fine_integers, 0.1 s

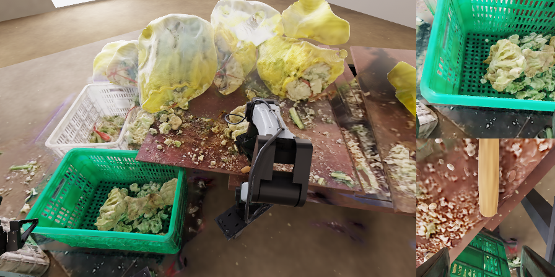R 135 -335 429, 0 5 -100, -100 9 1, 55. L 286 352 504, 56 -35 -75, -52 -85 1, 98. Camera -111 7 1042, 52 -35 -78, -55 -83 1
13452,-33544,42928,-20936,22995,631,5515,28625,35205,50350,26659,-7448,10016,9757

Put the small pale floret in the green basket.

12553,-36631,40937,-20979,23257,-78,5464,28958,34447,50238,26546,-7533,10059,9820
